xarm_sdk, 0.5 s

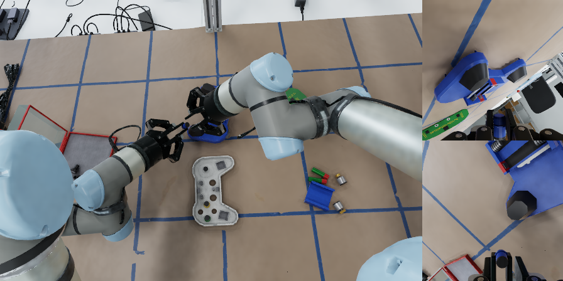R 549 65 134, 14 58 -80, -73 -49 -48, 28. L 544 101 103, 69 -57 -45, 73 49 48, 16. Camera 171 -12 823, 42 4 -91, -3 -100 -6
right.set_servo_cartesian([548.5, 65.1, 133.8, -148.9, 20.8, -43.9])
right.set_gripper_position(270)
left.set_servo_cartesian([543.6, 101.2, 103.2, 133.3, 48.7, 85.5])
left.set_gripper_position(157)

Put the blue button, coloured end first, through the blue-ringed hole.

right.set_servo_cartesian([549.8, 72.0, 125.2, -149.0, 20.7, -43.9])
right.set_gripper_position(266)
left.set_servo_cartesian([543.7, 101.2, 103.8, 133.1, 48.7, 85.4])
left.set_gripper_position(0)
